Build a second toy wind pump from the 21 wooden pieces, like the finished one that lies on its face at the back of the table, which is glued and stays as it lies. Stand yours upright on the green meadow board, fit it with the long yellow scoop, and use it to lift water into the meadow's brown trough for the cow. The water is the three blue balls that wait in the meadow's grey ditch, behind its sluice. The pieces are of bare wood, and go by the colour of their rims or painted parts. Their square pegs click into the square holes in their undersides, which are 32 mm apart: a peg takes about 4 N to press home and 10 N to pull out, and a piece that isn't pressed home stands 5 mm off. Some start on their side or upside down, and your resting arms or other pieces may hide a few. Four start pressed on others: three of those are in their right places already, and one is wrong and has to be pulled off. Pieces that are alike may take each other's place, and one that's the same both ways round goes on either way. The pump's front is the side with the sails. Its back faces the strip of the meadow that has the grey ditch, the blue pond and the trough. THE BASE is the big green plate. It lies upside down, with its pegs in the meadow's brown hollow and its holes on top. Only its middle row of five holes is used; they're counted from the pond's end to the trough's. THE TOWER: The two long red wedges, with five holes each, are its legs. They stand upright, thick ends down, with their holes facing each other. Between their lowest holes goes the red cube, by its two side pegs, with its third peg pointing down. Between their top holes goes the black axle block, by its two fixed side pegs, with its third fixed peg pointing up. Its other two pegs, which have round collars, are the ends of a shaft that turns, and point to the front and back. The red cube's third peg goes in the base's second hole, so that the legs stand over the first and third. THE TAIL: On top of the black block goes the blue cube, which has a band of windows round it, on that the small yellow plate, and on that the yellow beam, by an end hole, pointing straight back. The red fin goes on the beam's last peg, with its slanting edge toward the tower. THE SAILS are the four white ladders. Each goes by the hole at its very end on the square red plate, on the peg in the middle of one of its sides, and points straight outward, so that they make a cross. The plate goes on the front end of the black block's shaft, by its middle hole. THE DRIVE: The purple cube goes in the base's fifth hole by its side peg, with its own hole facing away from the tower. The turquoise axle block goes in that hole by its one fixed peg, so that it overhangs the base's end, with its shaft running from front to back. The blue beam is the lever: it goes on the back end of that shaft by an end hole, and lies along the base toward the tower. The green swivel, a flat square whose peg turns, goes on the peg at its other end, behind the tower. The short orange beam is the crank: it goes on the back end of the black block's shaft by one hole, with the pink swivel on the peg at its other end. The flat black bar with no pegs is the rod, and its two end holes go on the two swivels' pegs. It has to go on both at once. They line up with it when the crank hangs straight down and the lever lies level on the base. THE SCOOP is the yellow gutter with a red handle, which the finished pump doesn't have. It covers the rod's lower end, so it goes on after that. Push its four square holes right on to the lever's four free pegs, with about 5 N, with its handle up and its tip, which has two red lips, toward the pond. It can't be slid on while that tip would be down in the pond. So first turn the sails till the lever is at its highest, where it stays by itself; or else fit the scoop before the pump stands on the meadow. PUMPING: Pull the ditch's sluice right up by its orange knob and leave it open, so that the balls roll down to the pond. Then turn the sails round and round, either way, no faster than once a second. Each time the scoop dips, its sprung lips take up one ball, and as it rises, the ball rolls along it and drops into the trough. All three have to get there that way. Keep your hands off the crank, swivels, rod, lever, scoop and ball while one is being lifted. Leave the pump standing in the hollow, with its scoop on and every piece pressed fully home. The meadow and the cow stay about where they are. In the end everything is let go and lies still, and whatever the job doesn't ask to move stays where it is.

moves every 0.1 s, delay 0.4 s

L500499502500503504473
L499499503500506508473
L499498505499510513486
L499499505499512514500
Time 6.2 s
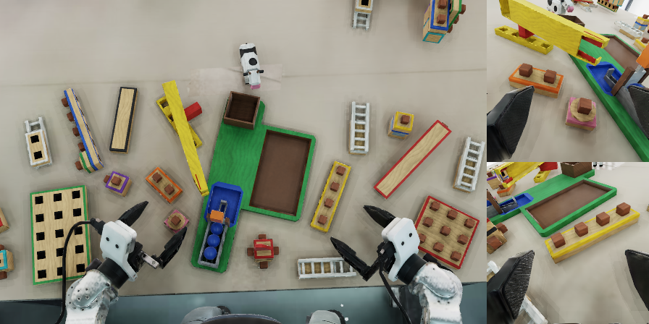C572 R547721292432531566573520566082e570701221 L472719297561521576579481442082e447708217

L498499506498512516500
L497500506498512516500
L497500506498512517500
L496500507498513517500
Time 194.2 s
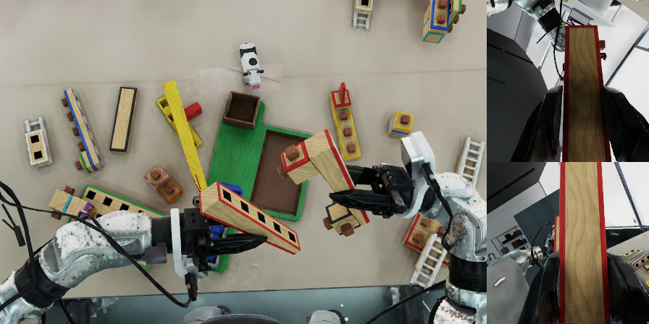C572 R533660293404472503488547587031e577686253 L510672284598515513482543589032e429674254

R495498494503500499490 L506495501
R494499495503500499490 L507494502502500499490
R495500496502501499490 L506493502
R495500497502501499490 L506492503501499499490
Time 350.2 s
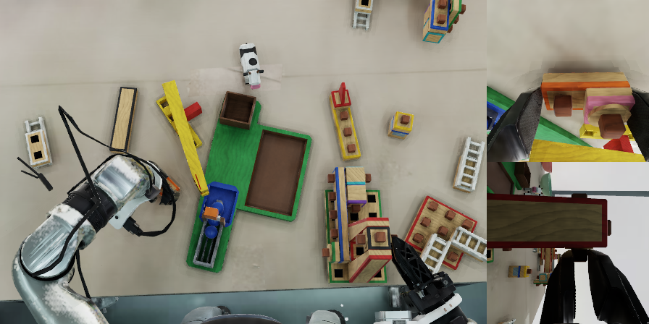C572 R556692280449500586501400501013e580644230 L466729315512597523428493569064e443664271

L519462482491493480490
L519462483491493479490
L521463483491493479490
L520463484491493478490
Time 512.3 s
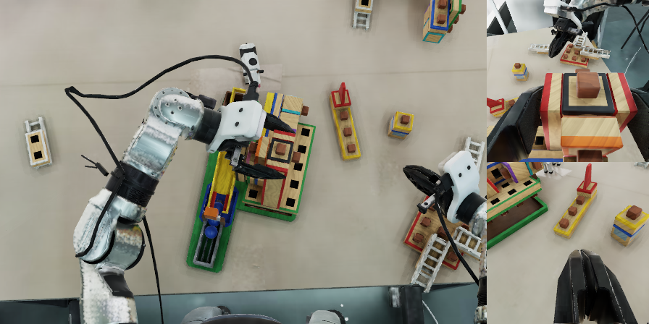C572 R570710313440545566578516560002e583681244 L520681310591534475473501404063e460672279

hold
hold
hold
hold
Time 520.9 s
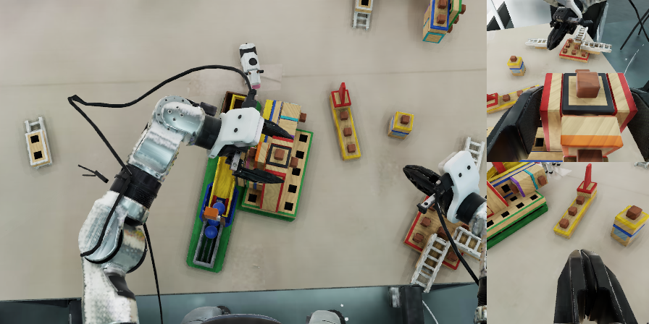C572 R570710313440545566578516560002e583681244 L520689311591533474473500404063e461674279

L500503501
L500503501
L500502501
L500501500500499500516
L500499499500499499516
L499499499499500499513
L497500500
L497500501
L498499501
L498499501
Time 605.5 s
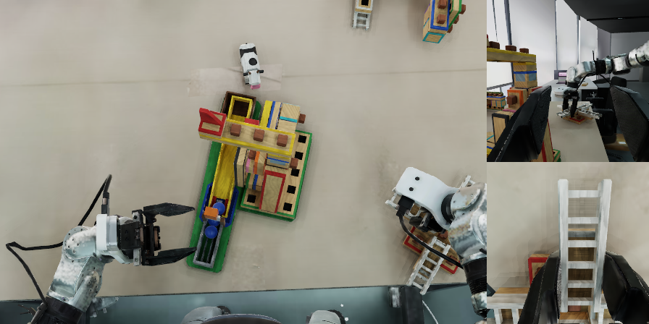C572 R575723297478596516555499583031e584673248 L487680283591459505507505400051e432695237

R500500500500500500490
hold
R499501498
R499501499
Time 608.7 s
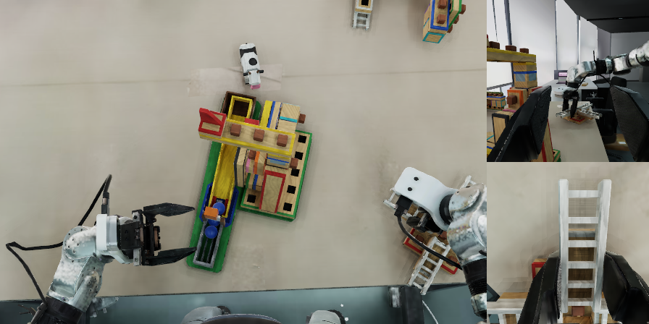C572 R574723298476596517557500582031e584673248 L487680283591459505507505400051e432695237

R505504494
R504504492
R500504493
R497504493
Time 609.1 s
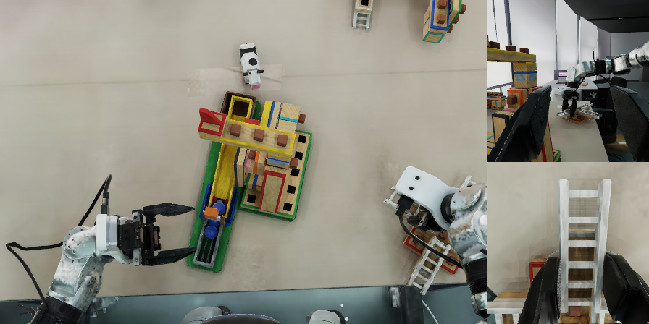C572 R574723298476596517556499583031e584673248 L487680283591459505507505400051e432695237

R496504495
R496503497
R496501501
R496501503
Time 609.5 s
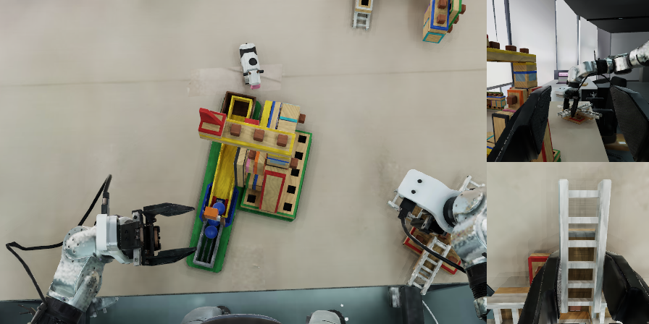C572 R575723297478596518556498583031e584672247 L487680283591459505507505400051e432695237

R498502504
R502502503
R505501501
R505500500
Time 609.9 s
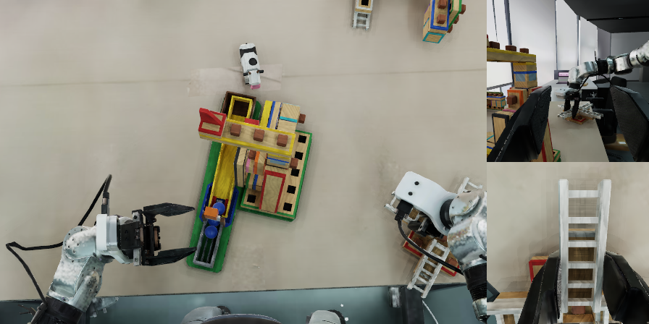C572 R574724296478596517557499582031e584673247 L487680283591459505507505400051e432695237

R504501500
R504502501
R504502501
R503501500
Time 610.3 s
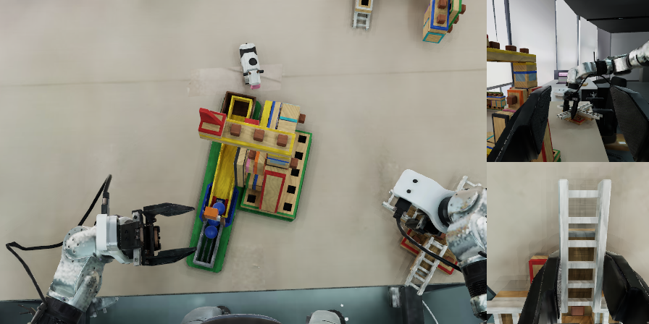C572 R574724297476596516557500582031e584673248 L487680283591459505507505400051e432695237

R502501500
R502501500
R503501500
R502501500
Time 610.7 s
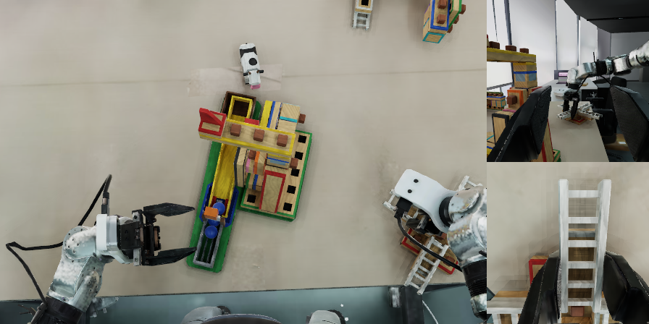C572 R574724297476596516557500582031e584673248 L487680283591459505507505400051e432695237

hold
hold
hold
R500502500501501500490
R499504500
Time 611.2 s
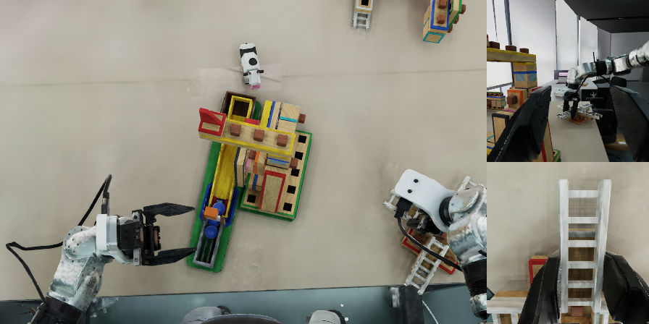C572 R574724297477596516556500583031e584673248 L487680283591459505507505400051e432695237

R499506499
R499507498
R499507497499501501490
R498506497
R498506497
R498507497
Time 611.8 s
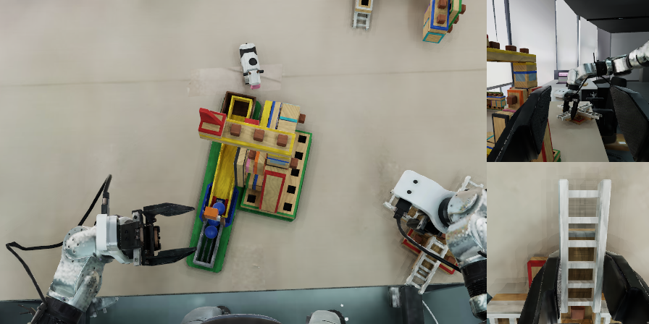C572 R574725297478596517557498582031e584674248 L487680283591459505507505400051e432695237

R498507497
R498506497
R498506497
R498506497
R498506497
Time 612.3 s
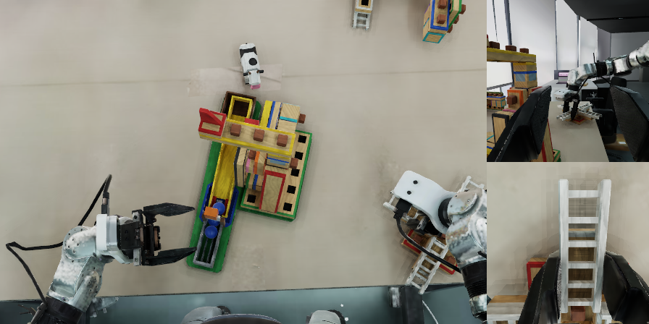C572 R575726297478596517557498582031e584674248 L487680283591459505507505400051e432695237

R498506497
R498506497
R498506497
R498506497
R498506497
R498502498
R499498499500500501490
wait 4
R499500500500499500521
R499500500500499500521
R499500500500499500516
hold
hold
hold
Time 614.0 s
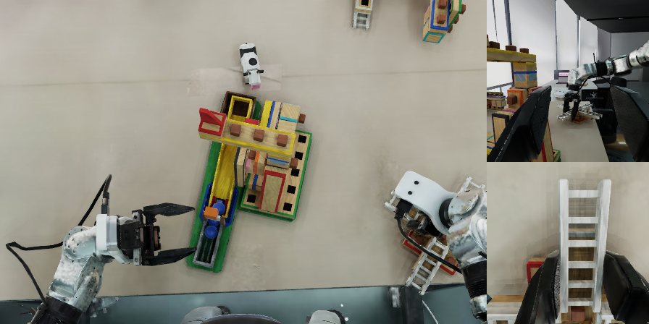C572 R575726297478596517558499582041e584674247 L487680283591459505507505400051e432695237

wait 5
L500498504504497503500
L501496508508495506500
L501493513513492509500
L500493516515490511500
L500493519515489512500
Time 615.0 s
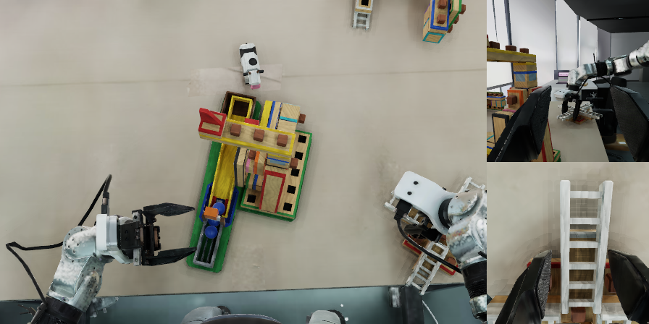C572 R575726297477596517557499582050e584674247 L487680283591459505507505400051e432695237

L500492519516488513500
L500492520516488513500
L499492520517488513500
L500491520517488513500
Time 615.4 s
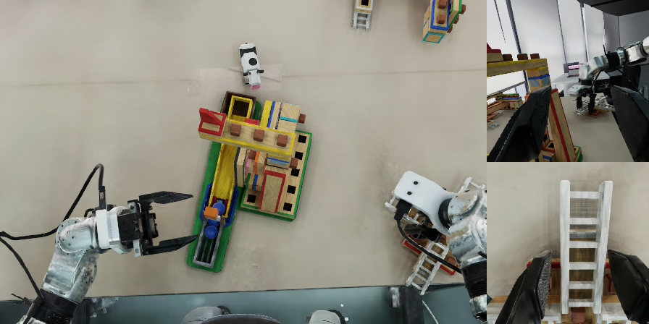C572 R575726297477596517557499582050e584674247 L487678287594466507514517402051e431693239

L500492519517488513500
L500492518517488513500
L500493517517488513500
L502493515517488513500
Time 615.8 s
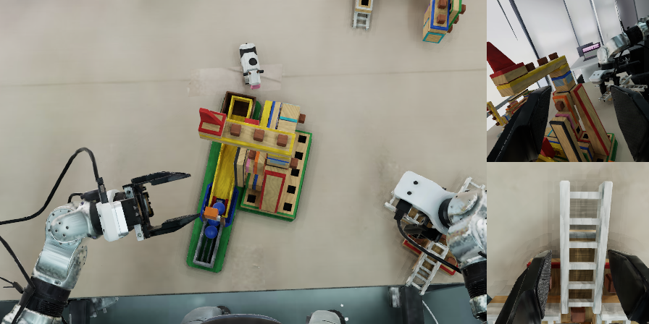C572 R575726297477596517557499582050e584674247 L487675295597480516523540411051e430690243

L503493513517488513500
L506494510517489513500
L507495508517489513500
L509496505517489513500
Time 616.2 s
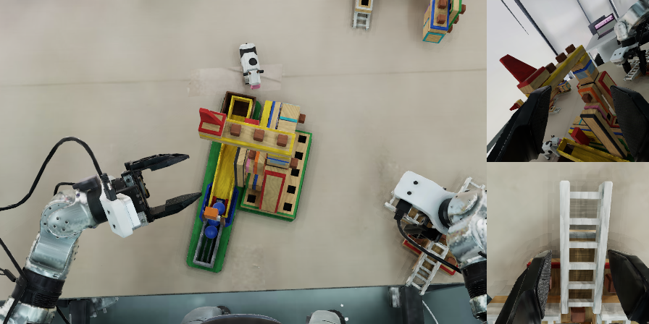C572 R575726297477596517557499582050e584674247 L487673301596492526526560424051e429687246

L510497504518488513500
L511497502518488513500
L511498501518488513500
L511499501517488513500e499499500
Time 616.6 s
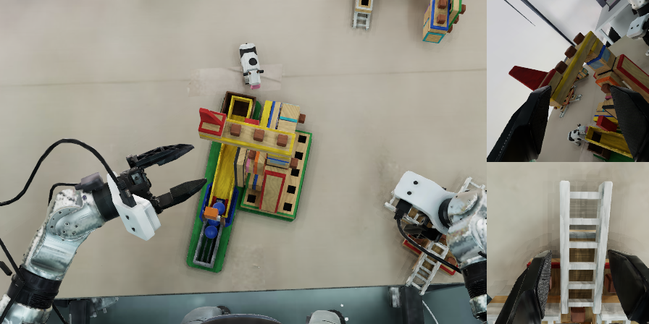C572 R575726297477596517557499582050e584674247 L489672304592501538524577441051e428684246

L511500501517488513500e501500502
L511499501517488513500
L511499501518488513500
L510500502516488512500
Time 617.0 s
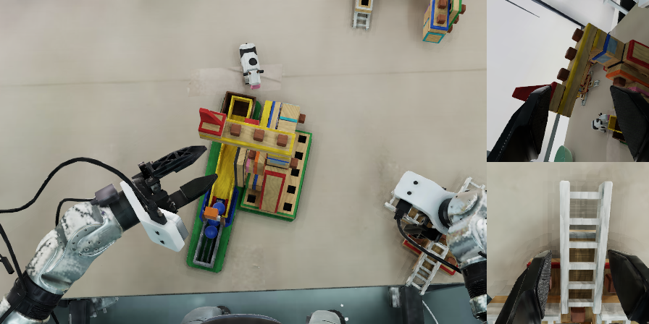C572 R575726297477596517557499582050e584674247 L493671305587506549518589458051e427682246

L509500503514489510500
L506499503510493507500
L504500505506495504500
L504501506504496503500
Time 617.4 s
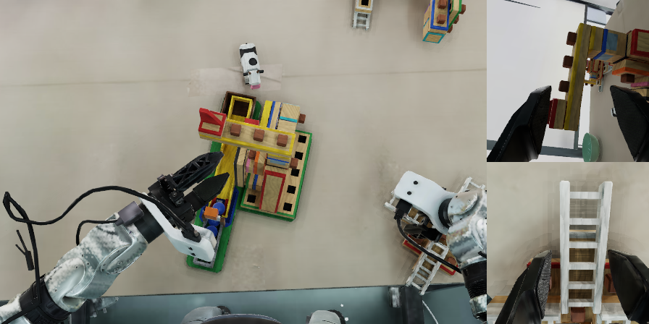C572 R575726297477596517557499582050e584674247 L498672304578509562505598480051e428681248

L505499507504497503500
L505499507504497503500
L505499507504497503500
L503500506503497502500
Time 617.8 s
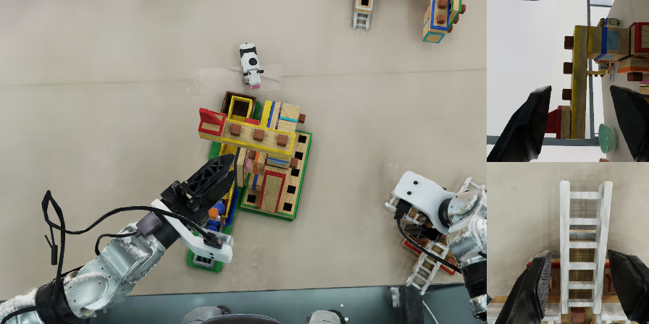C572 R575726297477596517557499582050e584674247 L501672305572508569498600490051e430682251

L500499504503498501500
L499499503
L499497503
L499498503
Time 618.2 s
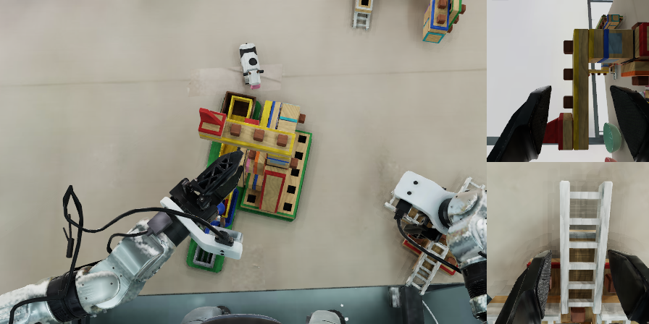C572 R575726297477596517557499582050e584674247 L503672306571508570495600493051e431682255

L499498503
L499498502
L500498501
hold
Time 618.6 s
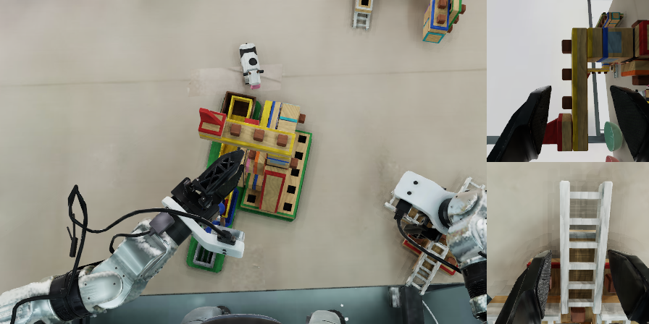C572 R575726297477596517557499582050e584674247 L503672307570508571495600494051e432683255

hold
hold
hold
L506500508500499500500
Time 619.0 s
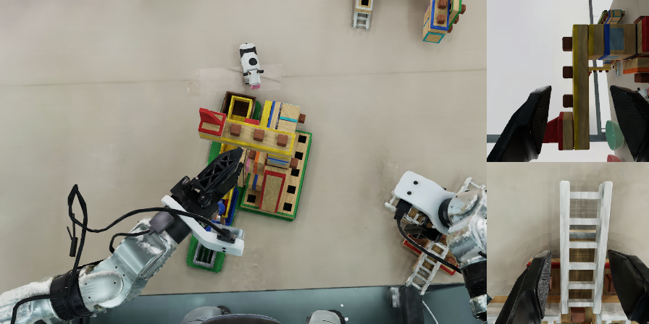C572 R575726297477596517557499582050e584674247 L503672307570507571495600495051e432683255

L512500513
L512501517499497500500
L507504514499497501500
L505504511
L505502509
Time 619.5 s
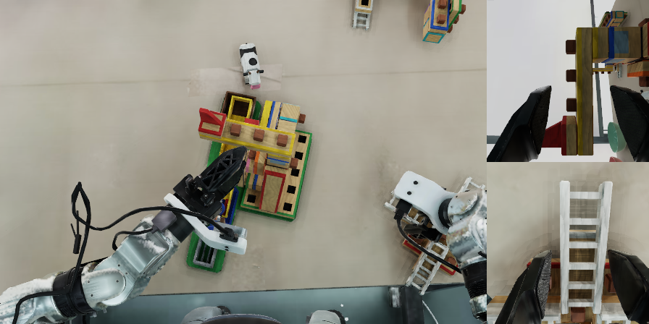C572 R575726297477596517557499582050e584674247 L505671308570506571495600497051e433683257

L506500508
L505500508
L505501507
L505500507
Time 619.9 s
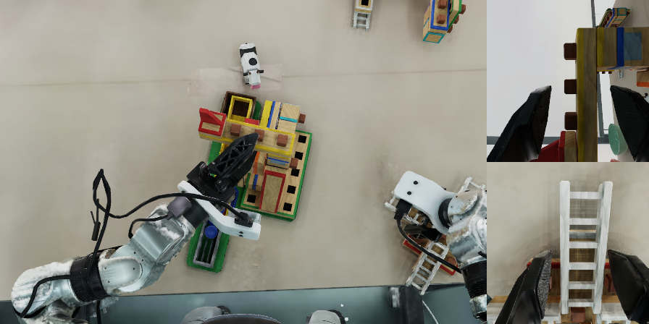C572 R575726297477596517557499582050e584674247 L508671312569506572495600496051e437684262

L505500506
L502500504
hold
hold
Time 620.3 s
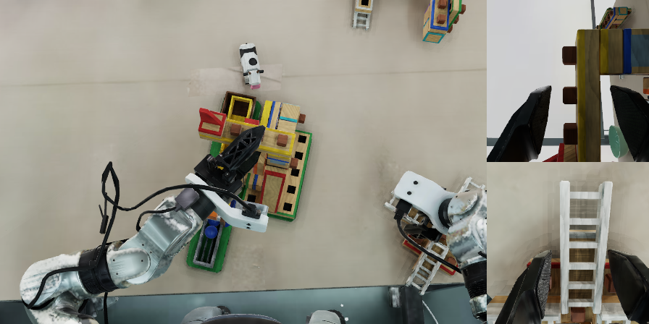C572 R575726297477596517557499582050e584674247 L510672315568507573495600496051e440684265

L500498500
L500498500
hold
hold
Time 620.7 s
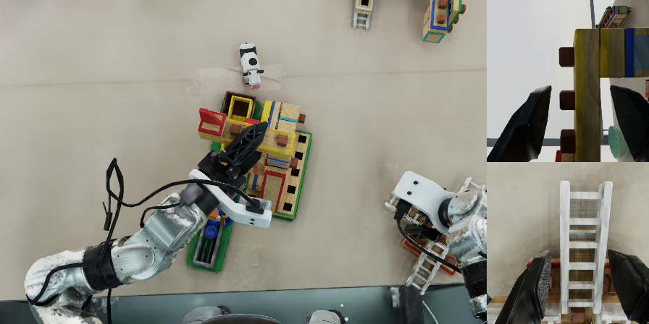C572 R575726297477596517557499582050e584674248 L511672316568507573495600495051e441684266

hold
R500501500497501495505 L500499500500500500460
R501502500493501491505 L500499500500500500460
R502505498490500487500 L500500500500500500464
R504507495488501485500 L500503500499500500474
R504507494489501487500 L500503500499500500474
R505506494491501489500 L500503500499500500474
R505505495495501494500 L500503500
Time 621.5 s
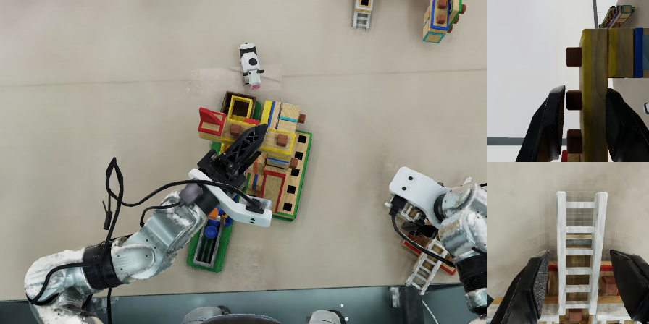C572 R574725298483598514557498582054e583674250 L511671316568506573495600497027e441684266

R504503497498501497500 L500502500
R502501499 L500502500
L500502500
hold
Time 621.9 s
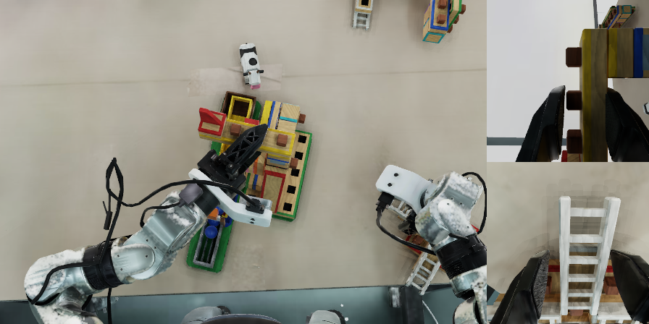C572 R573727297496600504556499583054e580674255 L511671316568505573495600497027e441684266

hold
hold
R500501499499500500460
R500501500499500500460
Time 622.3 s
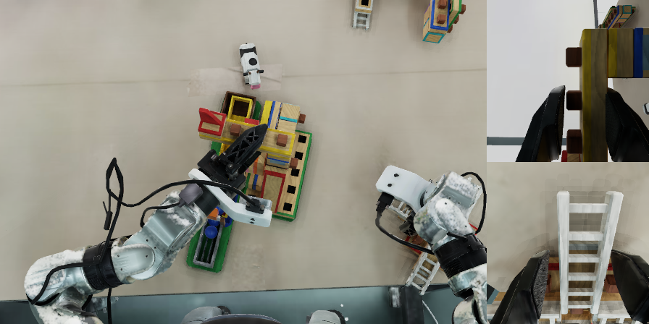C572 R574727297498600503557499582054e580675256 L511671316568505573496600497027e441684266

R500500500500500500460
R500500500500500500469
R500500500500500500469
R500500500500500500469
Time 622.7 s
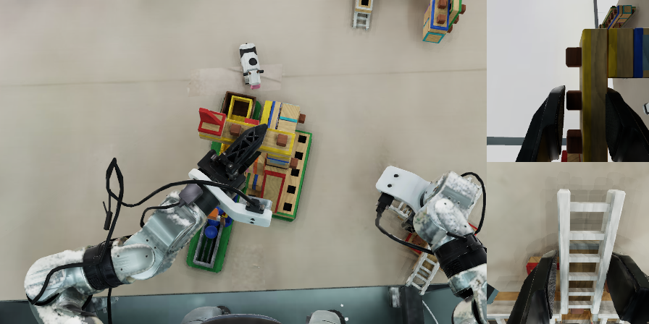C572 R574727297498600502557499582036e580675256 L511671316568505573496600497027e441684266

R500485500
R500470500
R497454501503497501490
R493447501506494502490
R487455501511490505490
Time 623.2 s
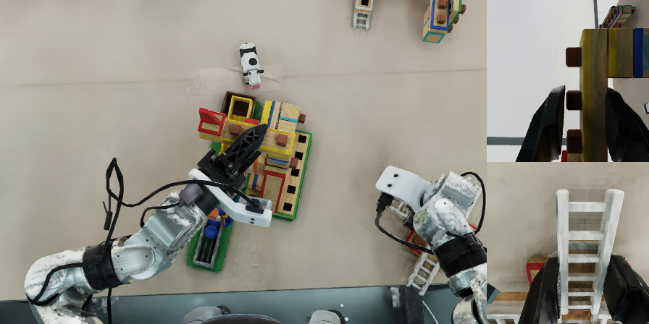C572 R574727297498600502557500582031e580674256 L511671316568505573496600497027e441684266

R481466502514487507490e507475478
R479478503516485509490e506477476
R477483503517484509490
R476487503517483510490
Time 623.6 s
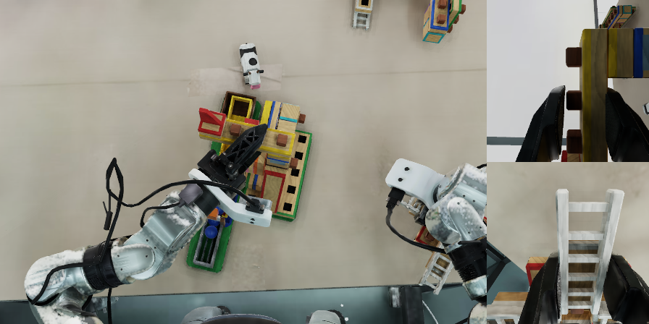C572 R575712296498600506554496584031e582666253 L511671316568505573496600497027e441684266

R476485506519483509490
R475484508520483510490
R474485508520483510490
R474485508520484510490
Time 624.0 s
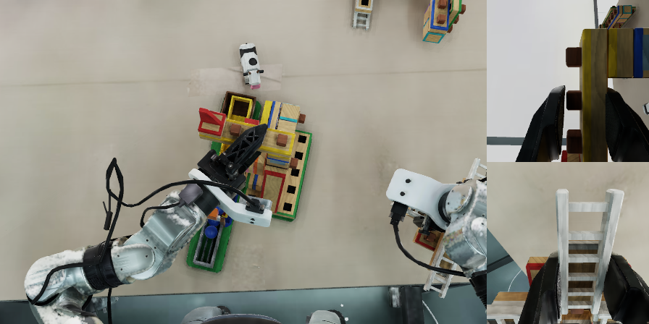C572 R571706295490598518543487589031e584659245 L511671316568505573496600497027e441684266

R476489504518484510490
R478491501517485510490
R480492500516486510490
R484492500516486508490
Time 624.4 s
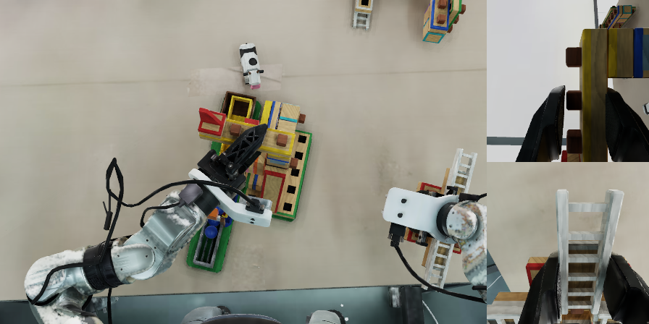C572 R565703294476590537524469592031e582647238 L511671316568505573496600497027e441684266

R486491501517486507490
R486491501517486507490
R485491500517486507490
R485491500517486507490
